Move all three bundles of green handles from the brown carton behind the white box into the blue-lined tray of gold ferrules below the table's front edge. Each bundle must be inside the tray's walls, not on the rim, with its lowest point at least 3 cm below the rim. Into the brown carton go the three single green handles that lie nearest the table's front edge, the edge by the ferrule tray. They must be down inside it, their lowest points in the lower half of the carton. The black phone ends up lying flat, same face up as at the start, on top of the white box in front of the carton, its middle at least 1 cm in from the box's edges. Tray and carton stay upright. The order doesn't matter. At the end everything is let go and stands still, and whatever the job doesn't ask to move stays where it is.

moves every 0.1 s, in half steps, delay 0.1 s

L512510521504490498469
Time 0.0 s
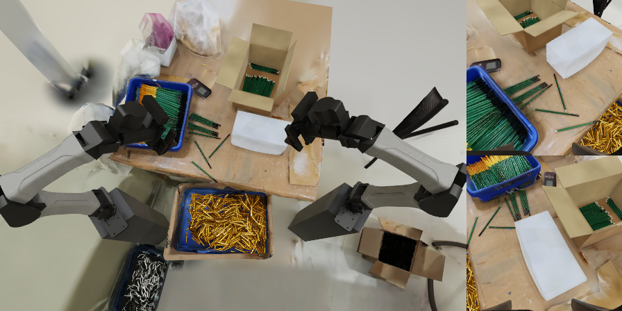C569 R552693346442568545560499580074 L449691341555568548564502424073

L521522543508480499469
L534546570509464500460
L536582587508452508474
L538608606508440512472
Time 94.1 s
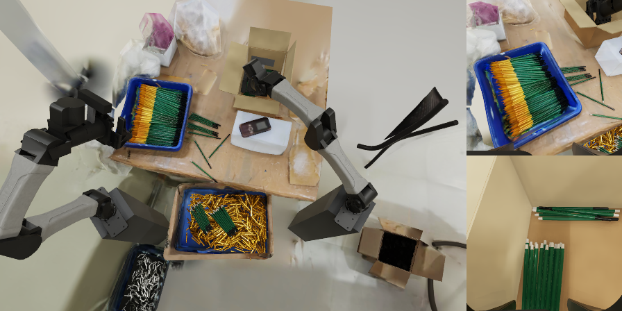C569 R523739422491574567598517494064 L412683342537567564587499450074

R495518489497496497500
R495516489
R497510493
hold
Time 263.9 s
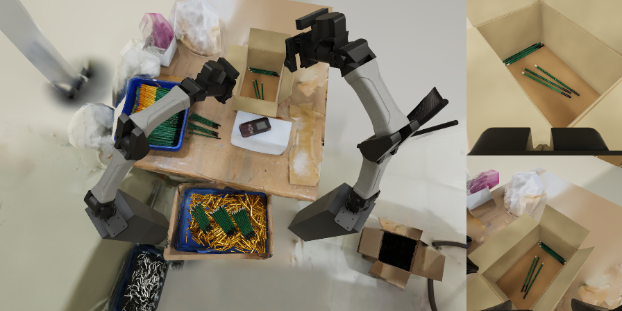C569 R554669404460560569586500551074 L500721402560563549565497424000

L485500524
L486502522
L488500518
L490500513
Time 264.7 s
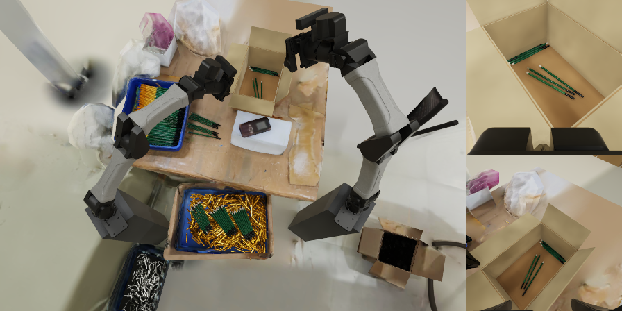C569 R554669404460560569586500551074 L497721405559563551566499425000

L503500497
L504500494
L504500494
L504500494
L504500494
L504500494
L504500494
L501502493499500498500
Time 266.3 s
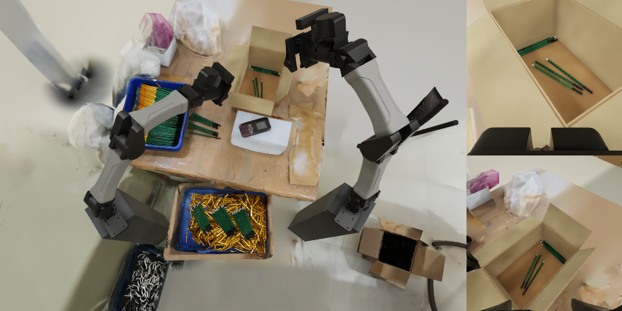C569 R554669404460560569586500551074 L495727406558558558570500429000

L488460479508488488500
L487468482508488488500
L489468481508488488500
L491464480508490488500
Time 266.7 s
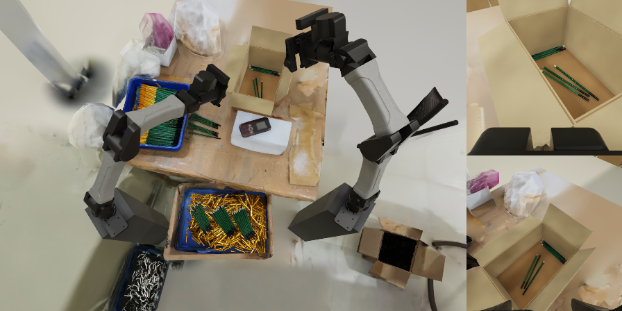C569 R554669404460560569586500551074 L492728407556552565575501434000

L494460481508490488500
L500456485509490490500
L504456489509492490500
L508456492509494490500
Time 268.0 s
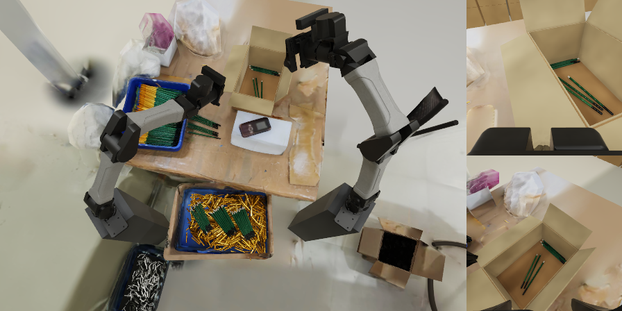C569 R554669404460560569586500551074 L490725410551544574582502442000

L517468508501504493500
L517468510501504493500
L514472511500504496500
L514472511500504496500
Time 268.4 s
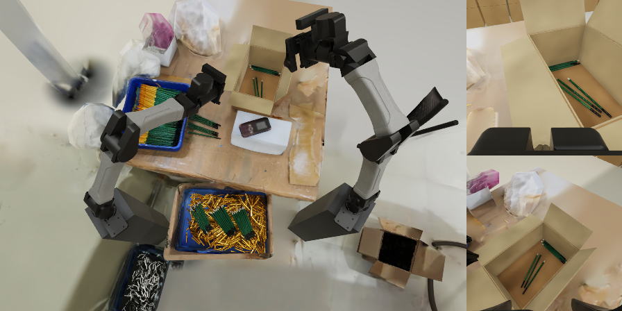C569 R554669404460560569586500551074 L491724411551544574582502443000

L512472512501504493500
L512474512501504493500
L512476508499504494500
L511478506500504496500
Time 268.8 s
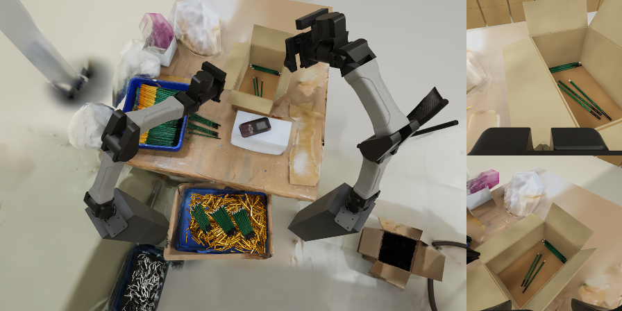C569 R554669404460560569586500551074 L491722413551543575582501443000

L512480503500506496500
L512482503500506496500
L512482503500506496500
L512482503500504496500
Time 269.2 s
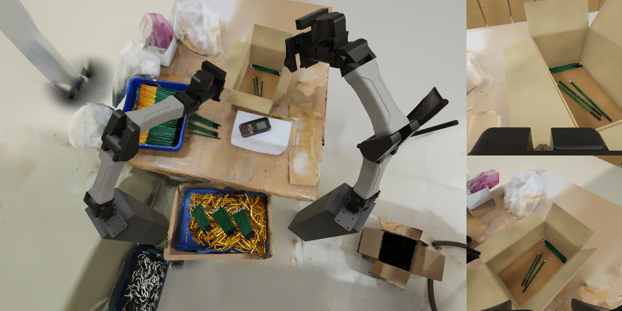C569 R554669404460560569586500551074 L491722413551543575582501443000

L513484501500504496500
L512488497500506496500
L511492495498506496500
L508498494
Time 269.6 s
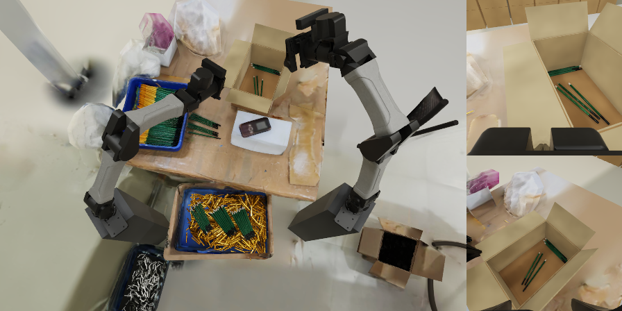C569 R554669404460560569586500551074 L492720414553542574581500442000

L503500497
hold
hold
L497504499
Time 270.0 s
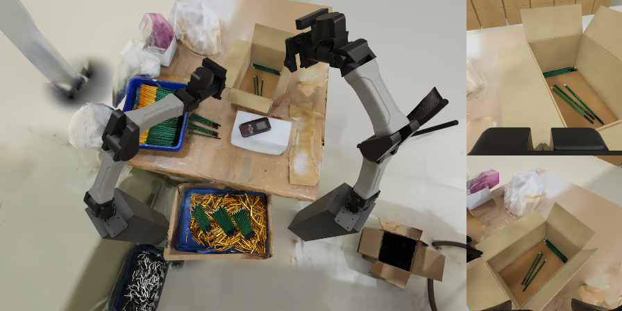C569 R554669404460560569586500551074 L493719413554542573580499440000

L496504500
L496504500
L496504500
L496504500
L497504499
L497504499
L495504494503498501500
L493506485504498498500
L491508480505498498500
L486506473505498498500
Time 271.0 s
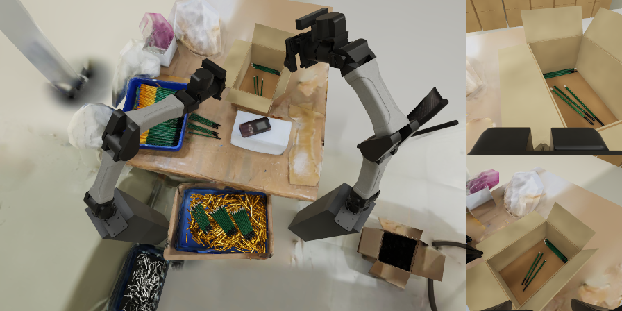C569 R554669404460560569586500551074 L493722413555540574581499441000

L484492474507498497500
L487472475512498492500
L490460478517498488500
L492458477518496487500
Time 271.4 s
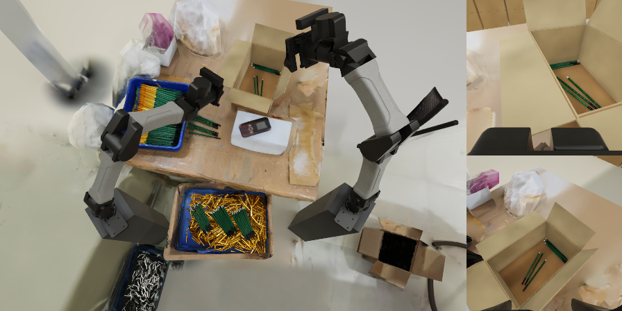C569 R554669404460560569586500551074 L490727412555536576581499442000

L495470478519496489500
L495480478517496490500
L496486480516496491500
L495490485516494493500
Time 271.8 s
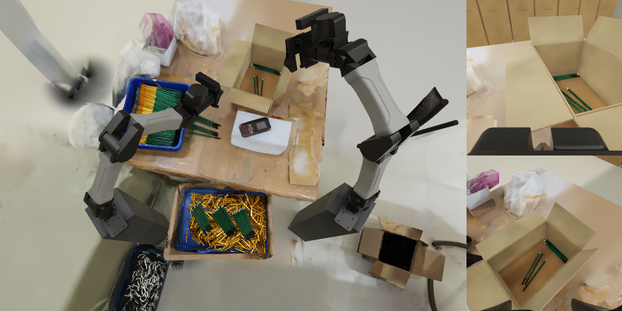C569 R554669404460560569586500551074 L490726411556523580582498443000

L497492493516494493500
L498504496515494495500
L501520502509496500500
L500542504502496505500
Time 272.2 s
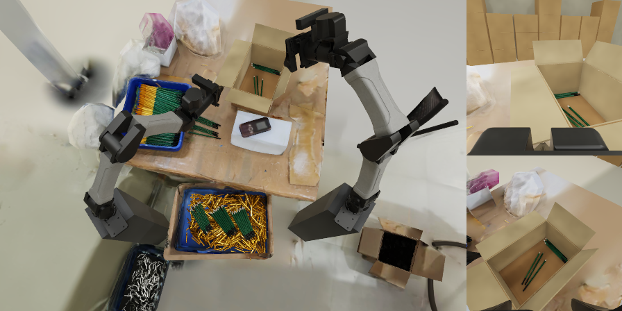C569 R554669404460560569586500551074 L491719413555508583584497445000

L503552507499498507500
L506538513501498506500
L508512518
L511492524
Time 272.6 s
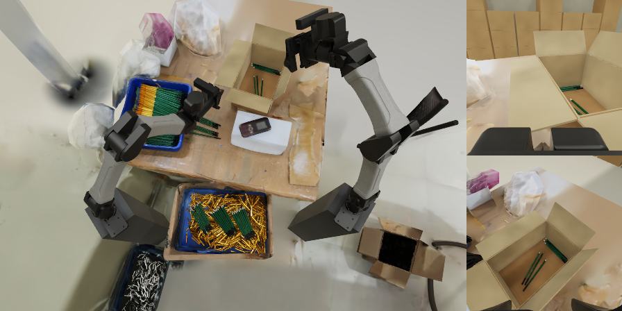C569 R554669404460560569586500551074 L491727413554512583584498446000

L511488524
L509498525
L503512516
L499516512
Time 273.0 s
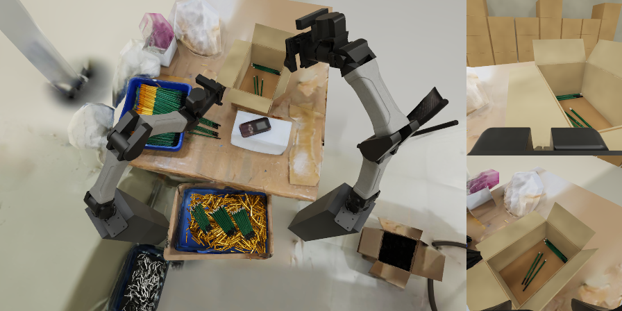C569 R554669404460560569586500551074 L494723416554508584584498446000

L497516508
L497510508
L495508509
L495508509
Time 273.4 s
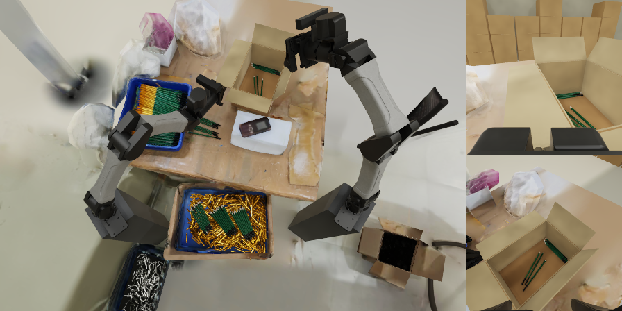C569 R554669404460560569586500551074 L494724417554509584584498446000

L496508506
L495508504
L498504501
hold
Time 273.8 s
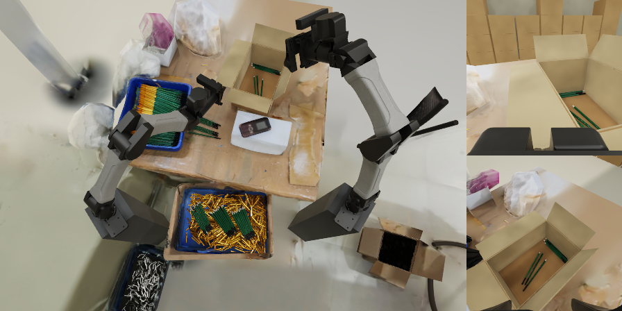C569 R554669404460560569586500551074 L493725417554510584584500446000

hold
hold
L500494500
L500488500501500497500
L502480499
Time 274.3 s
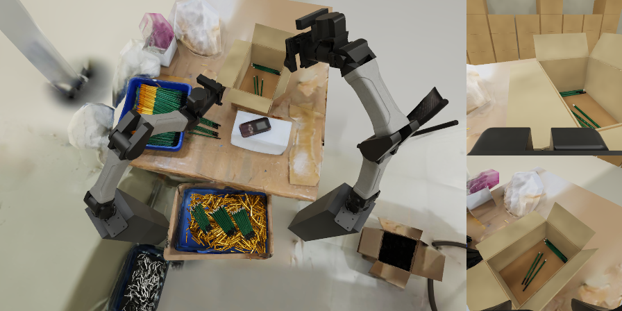C569 R554669404460560569586500551074 L493726417554511584584500446000

L502474499503500497500
L500466500505500496500
L502460499506500495500
L502456499506500493500
L502450499506500493500
L502450499506500493500
L502450499506500493500
L502450499506502493500
L502450499506502493500
L502452499506500493500
L500452500506500493500
L500458500506500493500
L500472500
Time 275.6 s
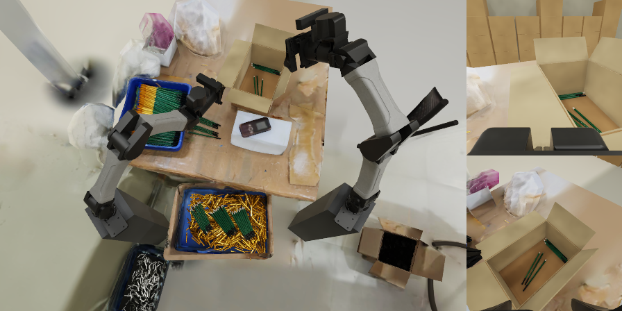C569 R554669404460560569586500551074 L493721418554508584584500446000

L500488500
hold
hold
hold
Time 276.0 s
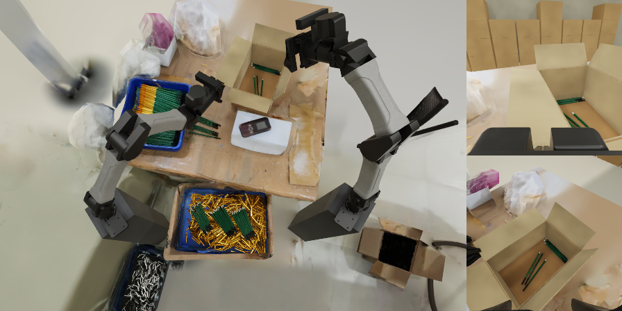C569 R554669404460560569586500551074 L493720418554507584584499446000

L494498492
L489498485
L481502478
L477510473
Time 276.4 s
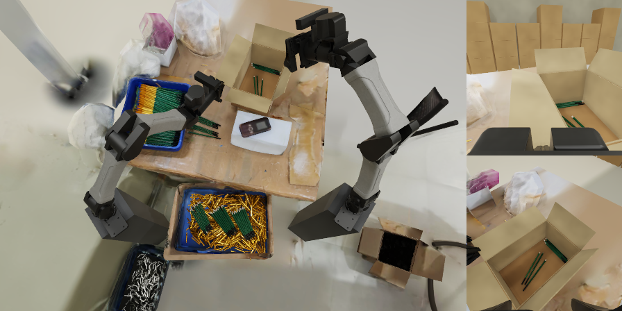C569 R554669404460560569586500551074 L492717417554504584584499446000

L474518472495500504500
L474524472494500507500
L474530472492500508500
L475528474492500508500
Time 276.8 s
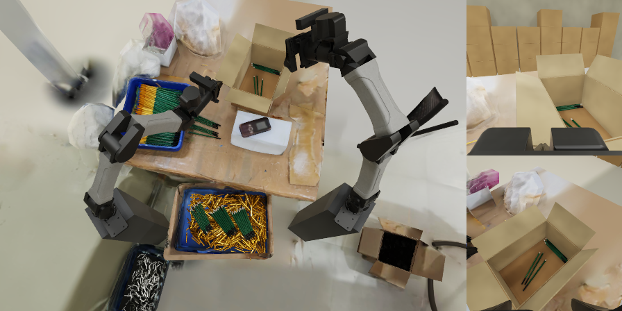C569 R554669404460560569586500551074 L489713414554503584584498446000

L471524469491502509500
L467522466491502509500
L456506456485502511500
L446498447481502515500
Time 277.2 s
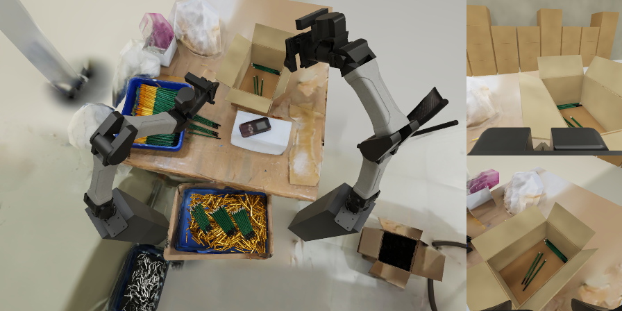C569 R554669404460560569586500551074 L485710409554506584584499446000

L440488439479504516500
L438480435481504515500
L440488428479504516500
L441500426477504517500
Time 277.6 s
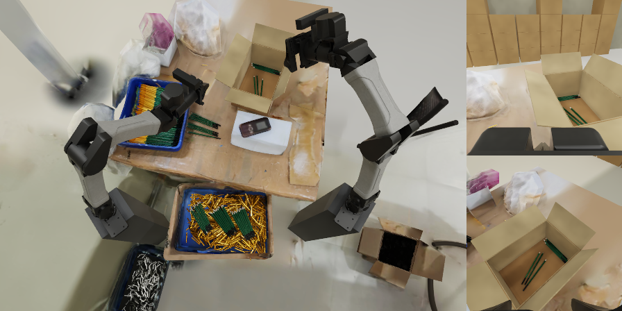C569 R554669404460560569586500551074 L475699400554515583584499445000

L442510423475504518500
L442514423477504517500
L440516424477502517514
L437518423477502517512
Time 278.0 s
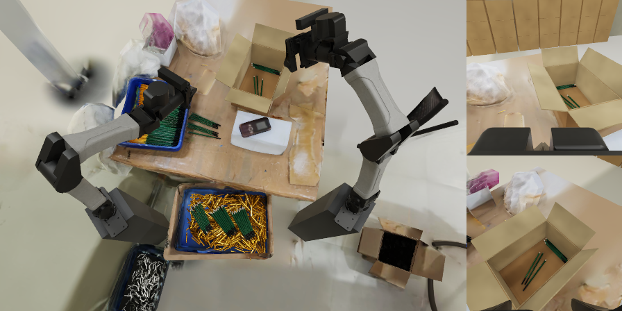C569 R554669404460560569586500551074 L465692387554526580583500444001

L438520425476502515523
L438520425478502514510
L436524426477500517519
L435526428477500517510
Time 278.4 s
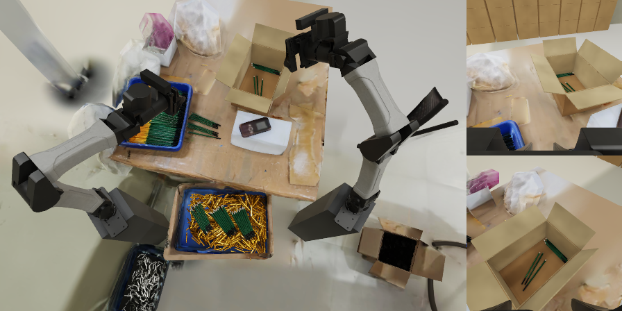C569 R554669404460560569586500551074 L454685375552535578583499444030

L434526431477500517518
L433528433477502517511
L432528436475502518519
L433524438477502517511
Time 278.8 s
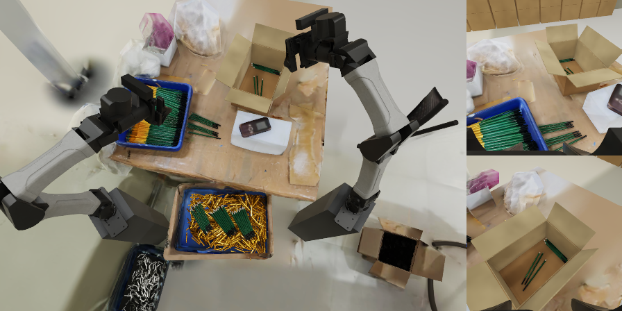C569 R554669404460560569586500551074 L441682362549546574584500445055

L444520448480502513519
L455510459485504511511
L478510479488504508506
L495512494492506508500
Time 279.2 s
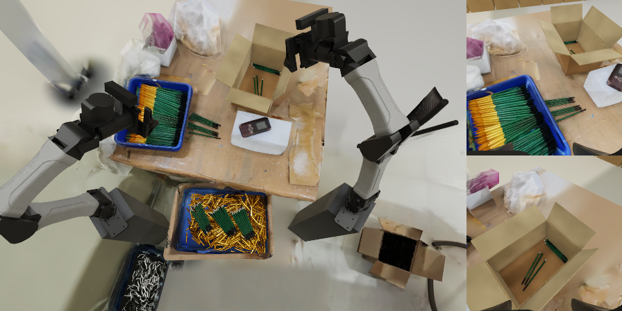C569 R554669404460560569586500551074 L431682354546553571584498446075

L505516502494506507500
L503522503492504508500
L503522503492504508500
L502522504492502508500
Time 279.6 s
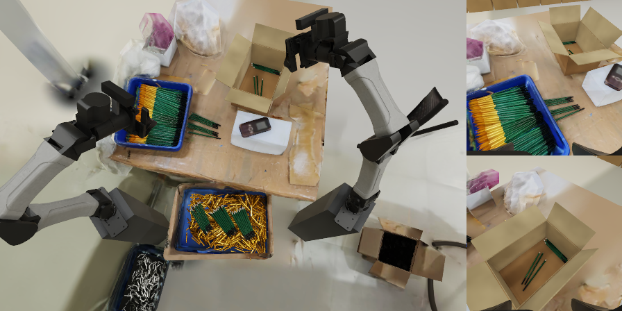C569 R554669404460560569586500551074 L431682353547553570583498445074

L504520505494502507500
L504518505496502506500
L502512504
L501506502
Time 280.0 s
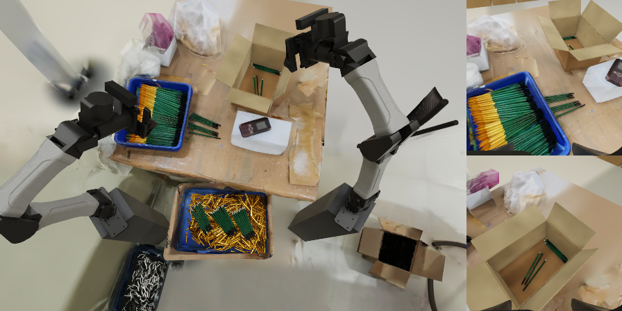C569 R554669404460560569586500551074 L432684354547556569583499444074

hold
hold
hold
hold
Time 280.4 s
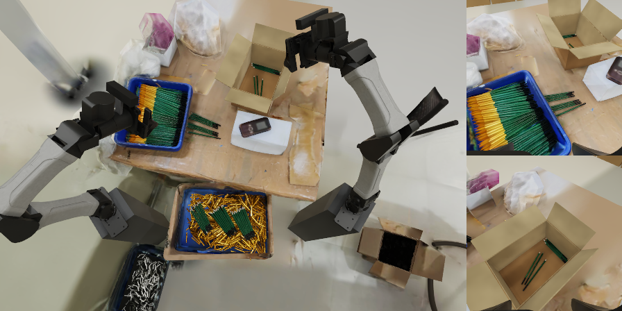C569 R554669404460560569586500551074 L432684354546556568583500444074

hold
hold
hold
hold
